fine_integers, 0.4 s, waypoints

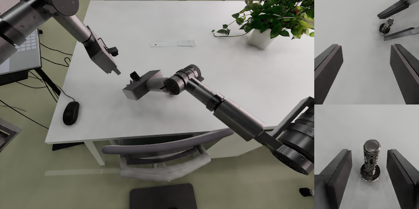R 645 149 41, 59 49 -65, 64 -77 0, 29. L 659 205 127, 16 -34 -93, -91 -42 0, 37. Camera 207 97 560, 52 -9 -85, -10 -99 5
64519,14921,4135,-24633,-8895,-11430,2873,65860,20486,12718,24383,-15632,4751,3700

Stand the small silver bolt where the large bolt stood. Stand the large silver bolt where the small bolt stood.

63364,14413,5496,-24643,-8892,-11429,2894,65854,20494,12695,24385,-15627,4748,3732
